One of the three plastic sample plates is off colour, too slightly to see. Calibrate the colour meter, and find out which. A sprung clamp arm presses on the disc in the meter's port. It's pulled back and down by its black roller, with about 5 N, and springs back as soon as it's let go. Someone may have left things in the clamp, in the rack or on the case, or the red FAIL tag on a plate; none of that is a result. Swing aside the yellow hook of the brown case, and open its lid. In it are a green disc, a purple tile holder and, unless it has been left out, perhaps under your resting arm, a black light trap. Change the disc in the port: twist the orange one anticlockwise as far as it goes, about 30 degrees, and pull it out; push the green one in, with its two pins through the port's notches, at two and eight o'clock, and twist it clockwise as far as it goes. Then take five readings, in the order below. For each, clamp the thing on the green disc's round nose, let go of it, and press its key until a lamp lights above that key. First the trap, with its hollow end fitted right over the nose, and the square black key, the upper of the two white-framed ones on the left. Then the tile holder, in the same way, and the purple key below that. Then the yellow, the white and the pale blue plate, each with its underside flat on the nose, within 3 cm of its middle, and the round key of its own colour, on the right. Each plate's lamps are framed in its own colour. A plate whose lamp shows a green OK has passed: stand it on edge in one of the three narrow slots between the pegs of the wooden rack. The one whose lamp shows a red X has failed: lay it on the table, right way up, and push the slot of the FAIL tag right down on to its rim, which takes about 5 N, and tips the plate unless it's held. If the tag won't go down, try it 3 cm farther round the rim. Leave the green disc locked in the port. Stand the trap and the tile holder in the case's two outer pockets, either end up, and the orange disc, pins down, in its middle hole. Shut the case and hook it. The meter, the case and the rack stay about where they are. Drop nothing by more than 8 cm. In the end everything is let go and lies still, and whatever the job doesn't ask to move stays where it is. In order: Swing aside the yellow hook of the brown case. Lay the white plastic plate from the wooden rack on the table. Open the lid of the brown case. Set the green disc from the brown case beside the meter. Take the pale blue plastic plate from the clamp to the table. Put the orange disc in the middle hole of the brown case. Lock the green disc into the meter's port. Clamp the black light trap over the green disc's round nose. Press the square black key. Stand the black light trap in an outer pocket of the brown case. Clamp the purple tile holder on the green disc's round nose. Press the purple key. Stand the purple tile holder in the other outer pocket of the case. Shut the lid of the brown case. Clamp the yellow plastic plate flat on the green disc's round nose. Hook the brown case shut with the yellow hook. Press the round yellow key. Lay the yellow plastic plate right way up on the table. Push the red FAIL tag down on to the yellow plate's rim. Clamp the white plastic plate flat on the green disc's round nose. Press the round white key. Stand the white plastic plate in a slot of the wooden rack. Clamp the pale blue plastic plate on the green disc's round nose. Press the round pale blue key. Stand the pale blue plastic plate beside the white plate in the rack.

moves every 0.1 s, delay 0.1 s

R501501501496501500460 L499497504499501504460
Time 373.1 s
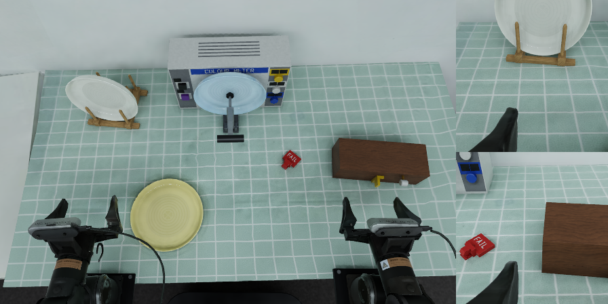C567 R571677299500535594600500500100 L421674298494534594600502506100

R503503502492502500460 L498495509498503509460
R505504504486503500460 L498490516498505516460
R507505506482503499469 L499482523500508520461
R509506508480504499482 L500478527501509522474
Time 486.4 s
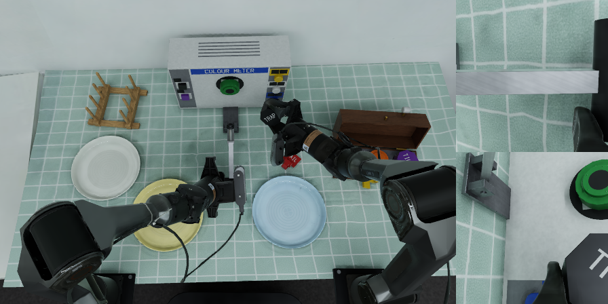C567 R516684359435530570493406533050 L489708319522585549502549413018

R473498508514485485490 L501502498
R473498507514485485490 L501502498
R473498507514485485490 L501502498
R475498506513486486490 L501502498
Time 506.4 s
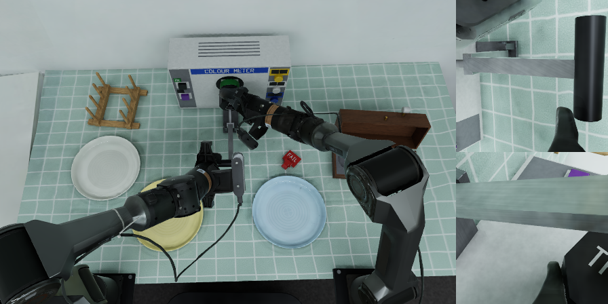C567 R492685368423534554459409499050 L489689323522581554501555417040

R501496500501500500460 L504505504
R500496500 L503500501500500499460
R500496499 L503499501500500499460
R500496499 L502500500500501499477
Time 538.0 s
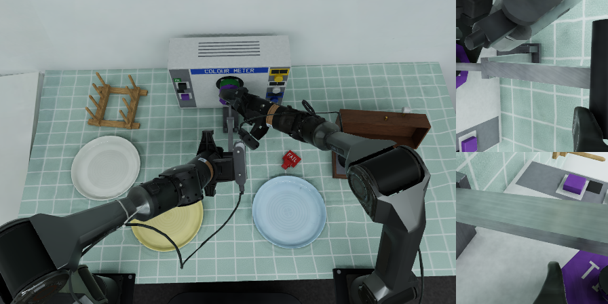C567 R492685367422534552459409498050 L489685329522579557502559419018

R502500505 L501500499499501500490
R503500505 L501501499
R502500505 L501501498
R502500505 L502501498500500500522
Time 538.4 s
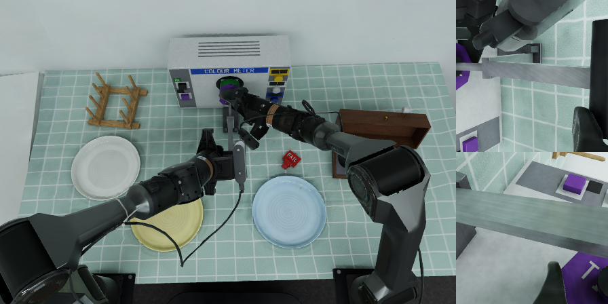C567 R492685367422534552459409498050 L489685329522579557502558418018

R503500505 L501501498500500500522
R503500505 L501501498500500500517
R502500505 L501501498
R502500505 L501501498
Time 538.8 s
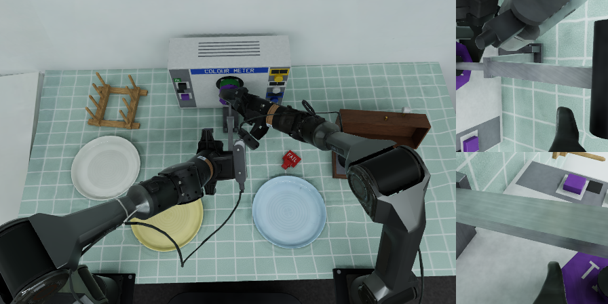C567 R492685367422534552459409498050 L489684329522579557502558419039

R503500505 L501502498
R502500505 L501502497
R502500505500502500523 L501502497
R503500505500502500523 L501502497
R503500505500502500518 L501502497
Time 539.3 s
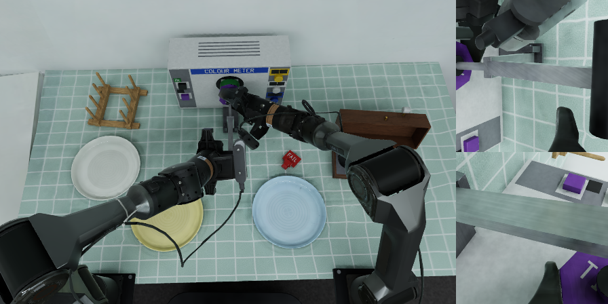C567 R492684367422533553459409497070 L489684329522579557502558419039

R503503502 L501502497
R502504501 L501502497
R502504501 L501502498
R502504501 L500502499
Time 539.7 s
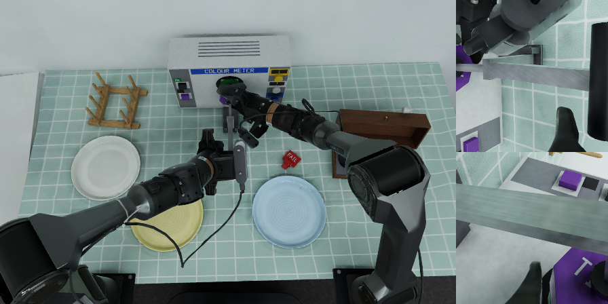C567 R492683368422533553460409497071 L490684328522579557502558419039

R503504501
R503504501
R502504501
R502504501
R502504501
R502504501
R502504501
R503504501
R503504501
R502504501
R502504501
R502504501
R502504501
R502504500
R501504500
R501504500
R501504500
R502504500
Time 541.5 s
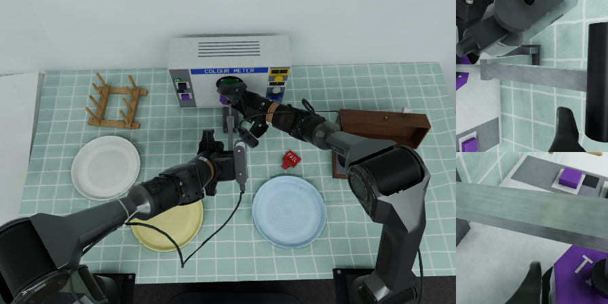C567 R492684368422533554459409498071 L490685328522579557502558419039

R502503500
R501503500
R501503500
R501503500
R501503500
R501503500
R501503500
R501503500 L496489492
R500503500 L491478485499500499500
R500502500 L477479489497494494461
R500502499 L465484497495488489461
R500502499 L467495515496484485477
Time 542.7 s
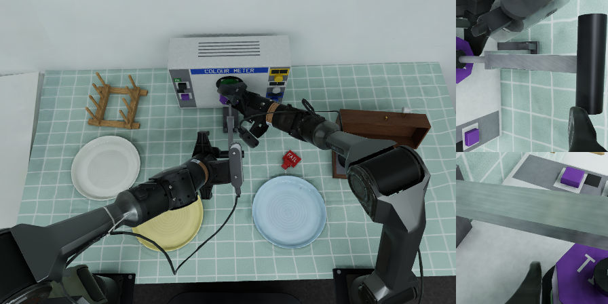C567 R492684368423533554459409498071 L484680325523580556507556417003

R500502500 L476500528498484483500
L490502538501486482500
R500502499 L497503543502487482500
R500502500 L501504534502490485500
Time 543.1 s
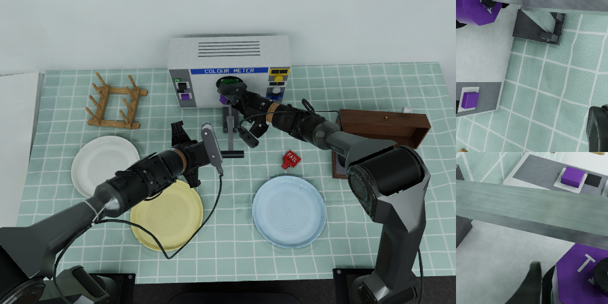C567 R492684368423533554459409498071 L477683335526577558530551419000

R500502500 L500501535503490484500
R500502500 L498498540504488481500
L492500540504487479500
L486502537504486479500
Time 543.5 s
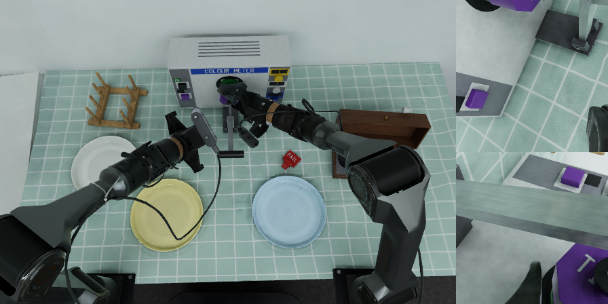C567 R492684368423533554459409498071 L476686345531571563549544425000

L482510529503486480500
L479521522502486482500
L483520515502489487500
L485524513502489488500
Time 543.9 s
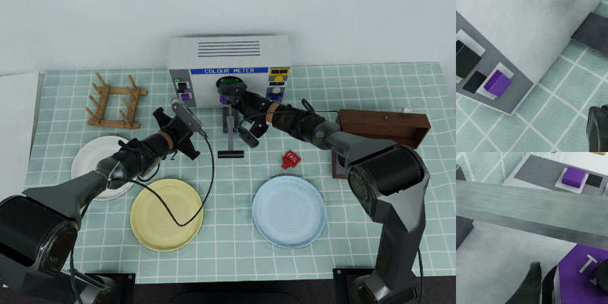C567 R492684368423534554459409498071 L469693353534565568567534434000

L487528512502489487500
L488528511502490488500
L490523512504488486500
L493518515505486483500
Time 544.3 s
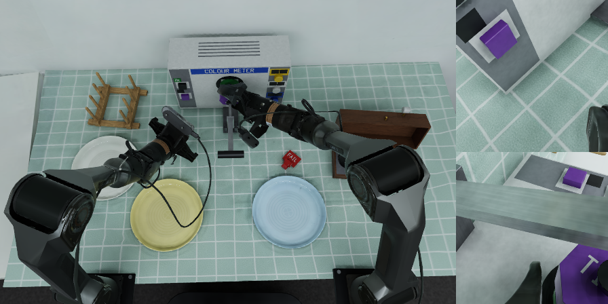C567 R492684368423534554459409498071 L467704355534560572577526442000

L495505518508485481500
L496495519509485481500
L496482520511485481500
L496475520512485482500
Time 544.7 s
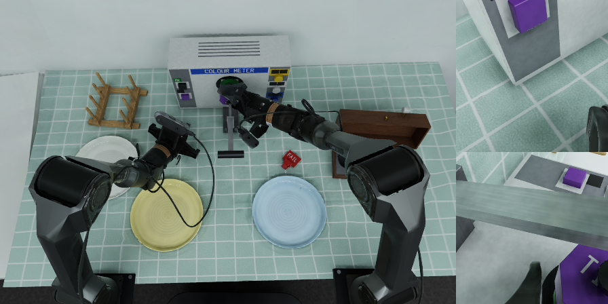C567 R492684368423534554459409498071 L465706360532548582589514457000

L497469519513486482500
L496465519513486482500
L496473519510491487500
L498481517507495492500
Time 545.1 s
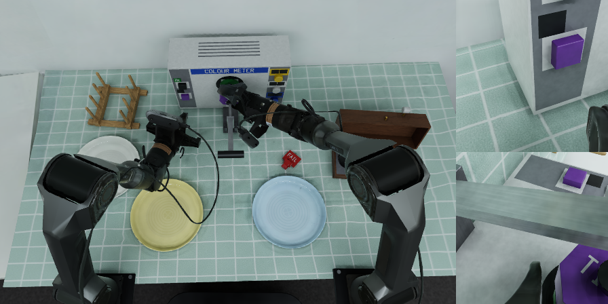C567 R492684368423534554459409498071 L464699365527534590596502471000

L499488515504497497500
L499491514503498498500
L498493514503499499500
L498495514
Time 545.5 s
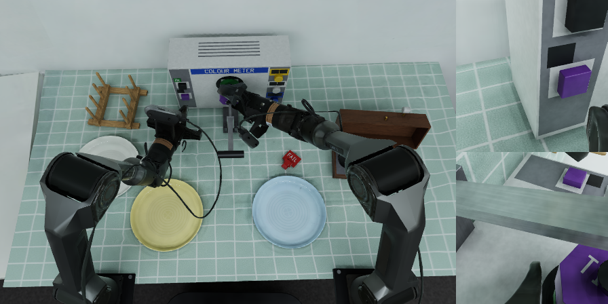C567 R492684368423534554459409498071 L465697368527530591596500472000

L498496511
L498495508
L499495506
L499495505
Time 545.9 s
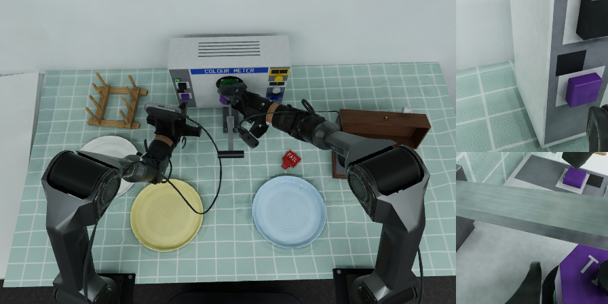C567 R492684368423534554459409498071 L465697370526530592596500472000

L499495505
L499495505
L499495505
L499495504
L499495504
L499496504
L499495504
L499495504
L499495504
L499495505
L499495505
L499496504
L499497503
L499497503
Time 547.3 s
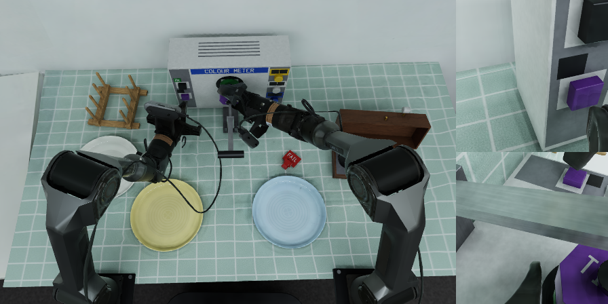C567 R492684368423534554459409498071 L465697370526530592596500473000

L499497503
L499497503
L499496503
L499497503
L499498502
L500498501
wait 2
L500498504
L500498507
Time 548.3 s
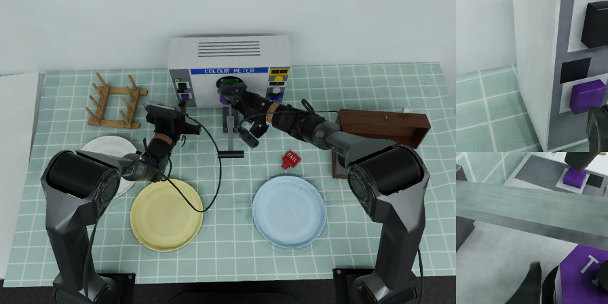C567 R492684368423534554459409498071 L464696371526529592596500473000

L500498509
L500499509
L499500509
L499499510
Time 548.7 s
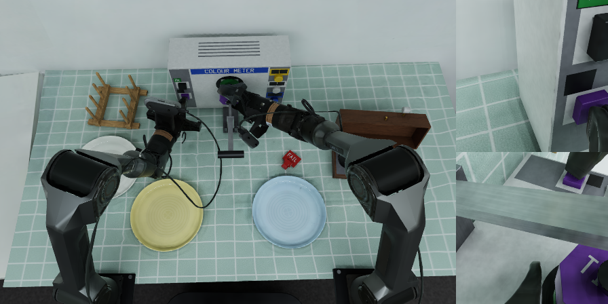C567 R492684368423534554459409498071 L465696373526530592596500472000

L499499508
L498498506
L497496506
L497496506
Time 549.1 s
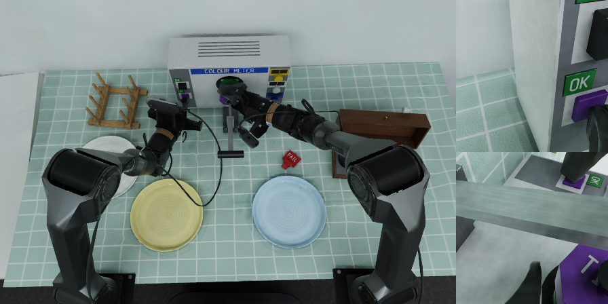C567 R492684368423534554459409498071 L465697373527531591596501471000

L497496506
L497495506
L497495506
L497496506
L497496506
L497495506
L498495492
L499495478501500500500
L502490474499504507540
L505483476499508512540
L508480479498512517527
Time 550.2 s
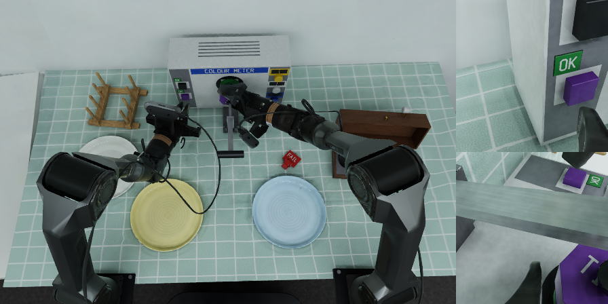C567 R492684368423534554459409498071 L465694368528533590595505469032

L508484477497514519507
L508489474496515520500
L506491471496514520500
L505492469496514520500
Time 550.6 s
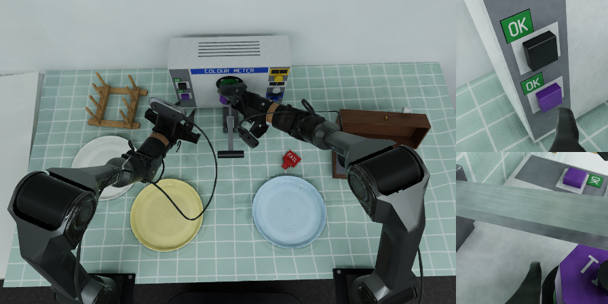C567 R492684368423534554459409498071 L468689361534543584586522454039

L505493468496514520500
L505493467496515520500
L505493467496515520500
L505492467496515520500
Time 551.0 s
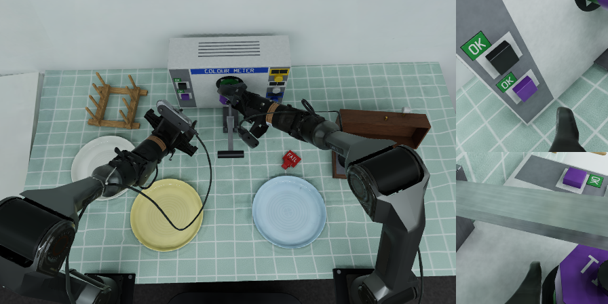C567 R492684368423534554459409498071 L469685352537553576571536440039

L504492468497514521500
L503492468497514521500
L503490469498514521500
L503488469498514519500
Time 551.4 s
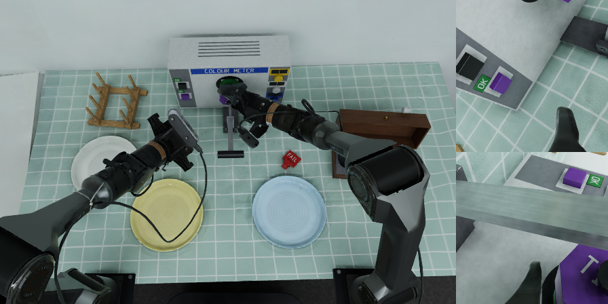C567 R492684368423534554459409498071 L470683341535565567551547428039

L503487469499514519500
L502488468500514520500
L501489468500514520500
L502488469500513520500
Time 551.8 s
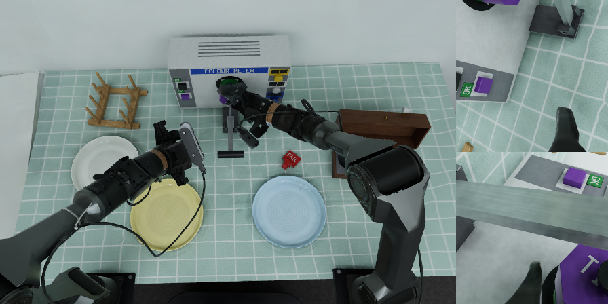C567 R492684368423534554459409498071 L471679331530573561525555421039

L504488469499513519500
L517490476499510515500
L529492483500508511500
L532494489501504507500
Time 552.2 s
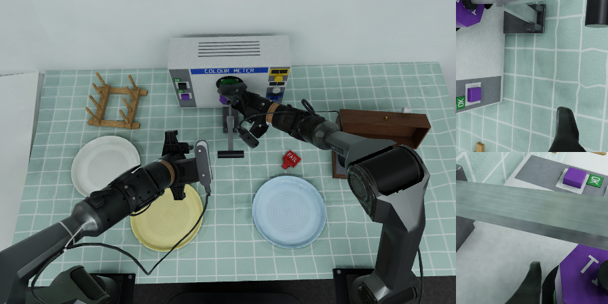C567 R492684368423534554459409498071 L476676323525579557505557418039

R500499499 L533504499500502504500
R500499498501500501500 L534513506
R500499498 L524512507
R500499498501500500460 L515513508
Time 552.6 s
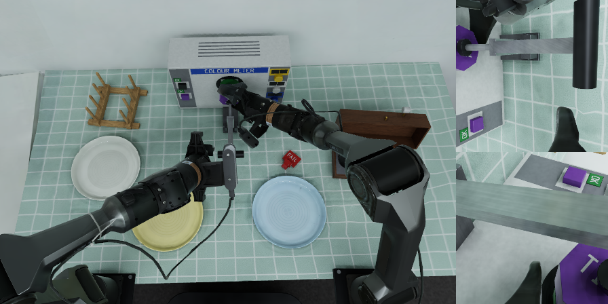C567 R493684368423533555459409498071 L486678323522580556501557418039

R500499497500500500460 L509513510
R499499497500500501460 L509515512
R499499497500500501460 L509517514
R499499497500499500460 L507510510
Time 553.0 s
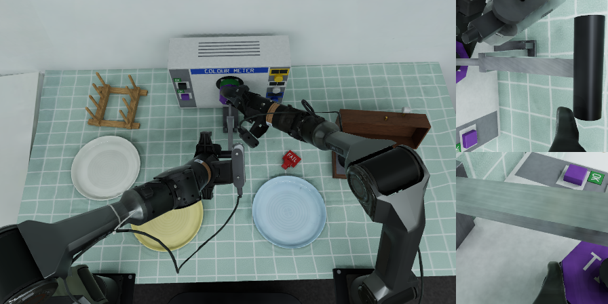C567 R493684368423533555459409498050 L488684326521580556500557418039

R499499497500499500460 L505504506
R500499497 L504499502501500498461
R499499497 L504499501501500498461
R499499497 L503499501500500498477
